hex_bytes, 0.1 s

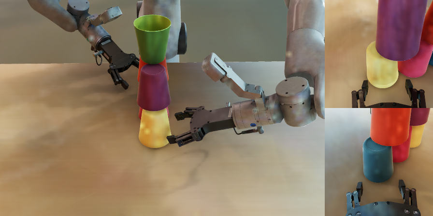R -76 524 758, 66 43 -62, -68 0 -73, 70. L 34 521 556, -87 44 22, 24 0 97, 70. Camera 556, 0 64 77, 100 0 0

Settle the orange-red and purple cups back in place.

8D689E7A88928177AD00188983E7B9800800800000
